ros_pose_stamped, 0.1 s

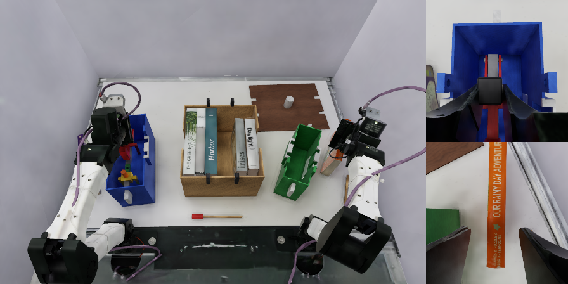R 291 -456 167, 68 -33 -65, -43 -90 1, 56. L 323 311 207, 83 10 -55, 10 -99 -3, 24. Camera -162 15 944, 51 -1 -86, -1 -100 0
right_pose: {position: {x: 0.2908, y: -0.4556, z: 0.1667}, orientation: {x: 0.886, y: -0.198, z: 0.407, w: 0.097}}
right_gripper: {position: 0.0562}
left_pose: {position: {x: 0.3227, y: 0.3108, z: 0.2067}, orientation: {x: -0.880, y: -0.039, z: -0.471, w: 0.037}}
left_gripper: {position: 0.0240}

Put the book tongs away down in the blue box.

right_pose: {position: {x: 0.2908, y: -0.4557, z: 0.1669}, orientation: {x: 0.886, y: -0.198, z: 0.408, w: 0.097}}
right_gripper: {position: 0.0558}
left_pose: {position: {x: 0.3269, y: 0.3059, z: 0.1928}, orientation: {x: -0.869, y: -0.038, z: -0.493, w: 0.030}}
left_gripper: {position: 0.0000}
